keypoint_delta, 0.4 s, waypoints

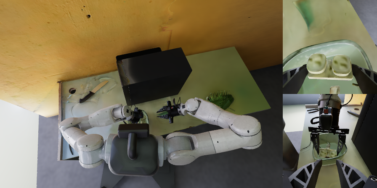R 101 1026 286, -82 58 -4, -5 0 100, 28. L -13 1146 278, 53 85 -3, -7 1 -100, 71. Camera 1197, -2 92 39, 100 2 0

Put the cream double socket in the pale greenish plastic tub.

R500500500500500495500500504 L499523500499500487501501510
